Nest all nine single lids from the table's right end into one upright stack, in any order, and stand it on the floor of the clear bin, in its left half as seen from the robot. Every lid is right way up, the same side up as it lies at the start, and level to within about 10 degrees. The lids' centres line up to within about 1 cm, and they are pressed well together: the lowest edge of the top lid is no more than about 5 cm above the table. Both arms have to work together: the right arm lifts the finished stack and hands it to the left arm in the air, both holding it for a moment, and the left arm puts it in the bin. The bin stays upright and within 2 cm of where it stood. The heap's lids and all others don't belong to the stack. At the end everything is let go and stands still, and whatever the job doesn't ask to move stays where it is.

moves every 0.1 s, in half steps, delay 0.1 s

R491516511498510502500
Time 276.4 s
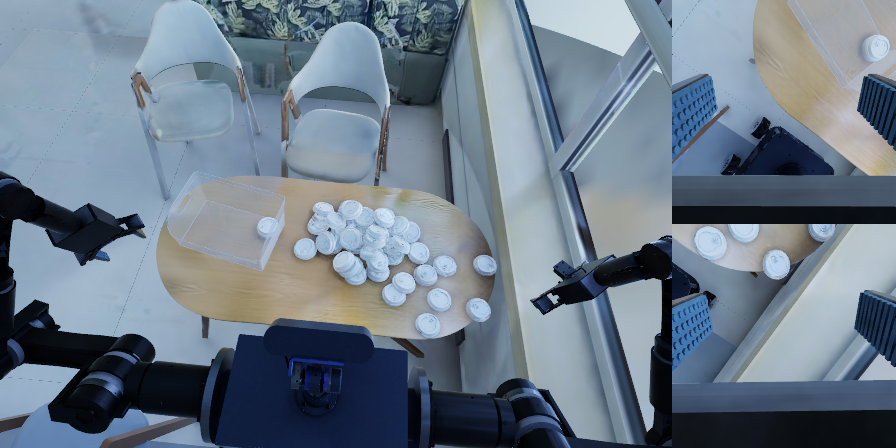C557 R630722348503596527583482553086 L382719375503595531582479554086

R484528526496520502500
R466558546494526505500
R452580563494530505500
R447594572492532505500
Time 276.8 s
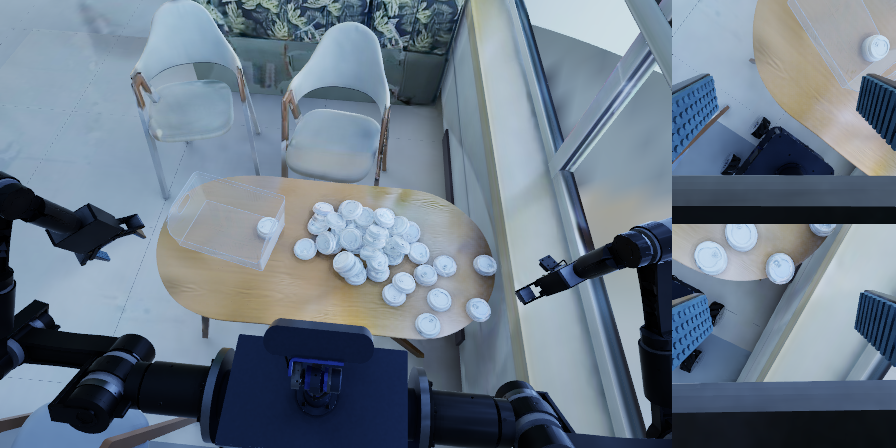C557 R621735358505598522594488533086 L382719375503595531582479554086

R445598574490534505500
R443600574490536505500
R441600576491538507500
R441600576491540507500
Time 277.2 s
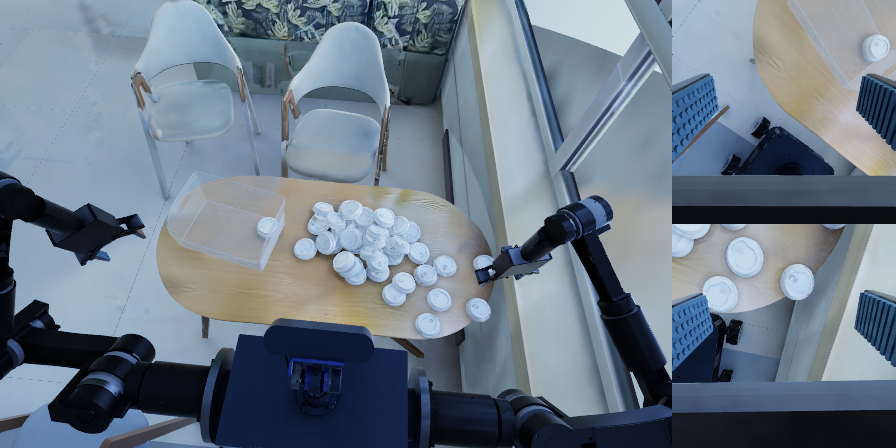C557 R609756373505599513600494504086 L382719375503595531582479554086

R441600574490540505500
R441600574490536505500
R441600574491536507500
R444606568491534507500
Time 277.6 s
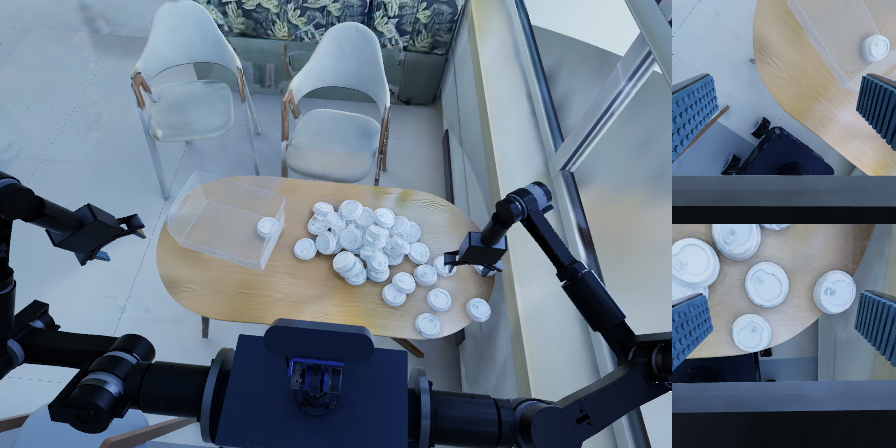C557 R597777389503600505597498475086 L382719375503595531582479554086

R450612563492530505500
R463618548494526505500
R473620535494524505500
R488590519496514502500
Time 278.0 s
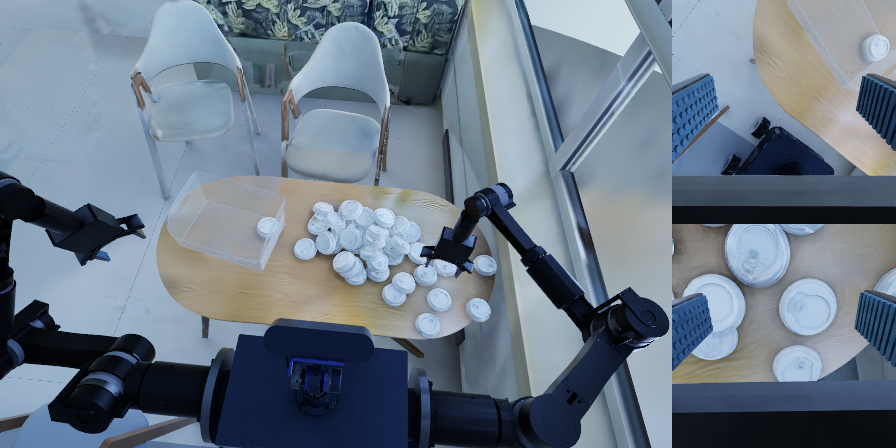C557 R590800397500600500591500457086 L382719375503595531582479554086

R495562507
R500528504
R502508504
R503500506
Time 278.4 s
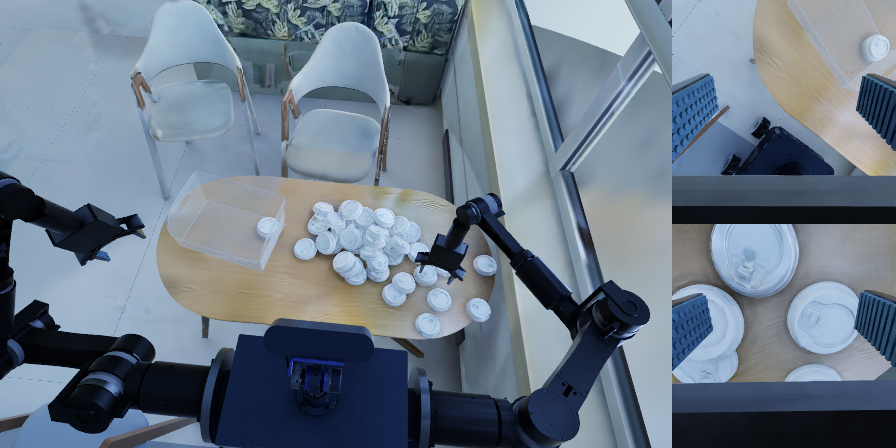C557 R589806397500600499590500457086 L382719375503595531582479554086

R502500504
R502498504
R505498506
R502500504
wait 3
R496510517
R491522533
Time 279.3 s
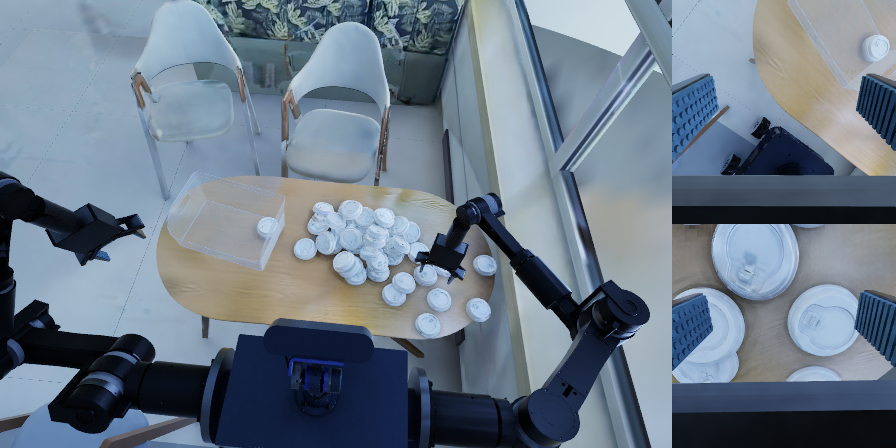C557 R589807400500600500590500457086 L382719375503595531582479554086

R486552544
R485578550500502500500
R489568527500502500495
R494548505500500500495
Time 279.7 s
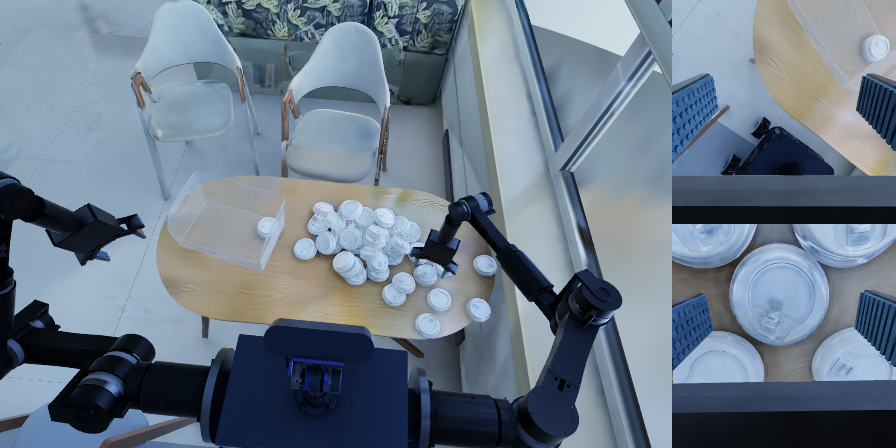C557 R587819409500600501590500456086 L382719375503595531582479554086

R498524500500500500495
R498508500500500500493
R500502500500500500493
R500500500500500500495
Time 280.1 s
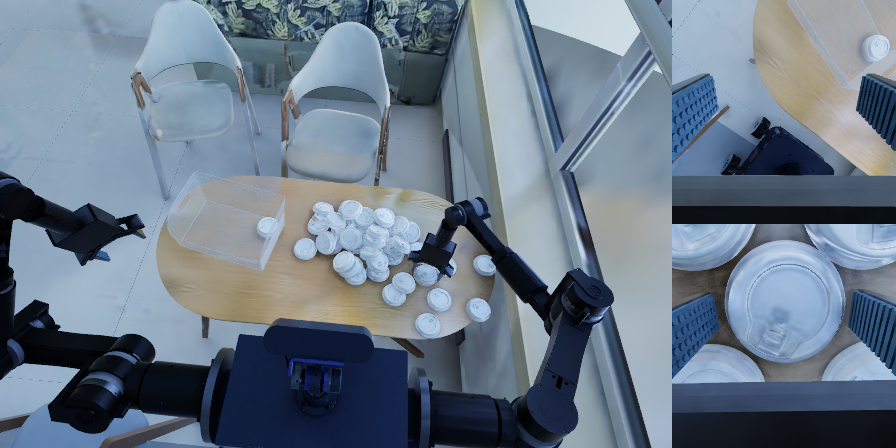C557 R587822408500600500590500456076 L382719375503595531582479554086

R500500500500500500493
R500500500500500500493
R500500500500500500495
R500500500500500500493
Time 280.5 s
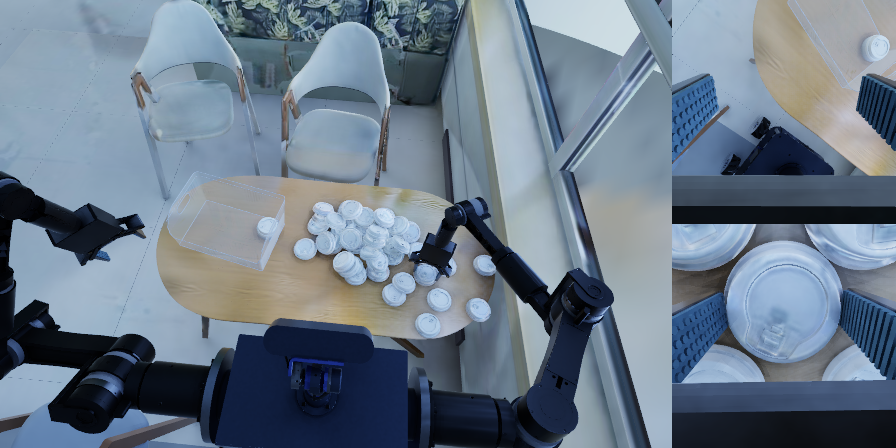C557 R587822408500600500590500456071 L382719375503595531582479554086

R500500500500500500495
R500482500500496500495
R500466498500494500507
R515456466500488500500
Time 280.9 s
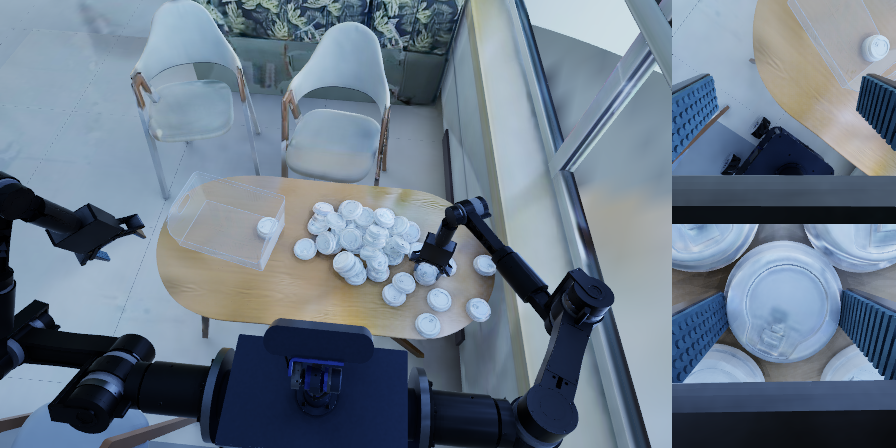C557 R587819408500600500591500458070 L382719375503595531582479554086

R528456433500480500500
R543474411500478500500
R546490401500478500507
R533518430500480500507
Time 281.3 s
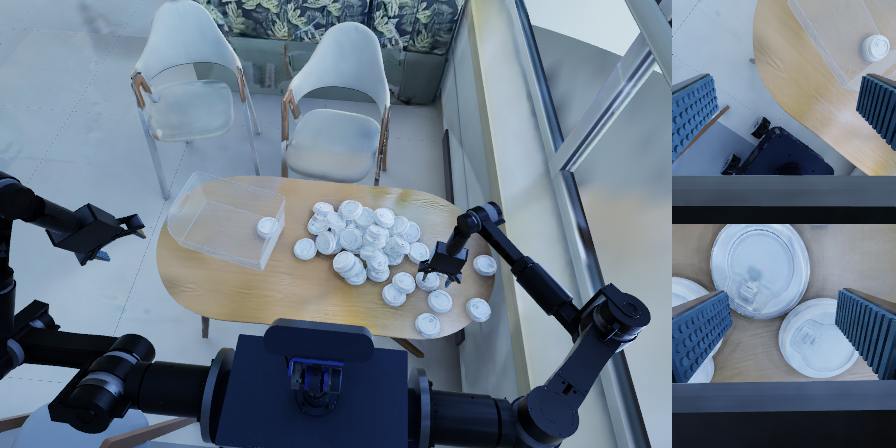C557 R594813389499600500597501475067 L382719375503595531582479554086

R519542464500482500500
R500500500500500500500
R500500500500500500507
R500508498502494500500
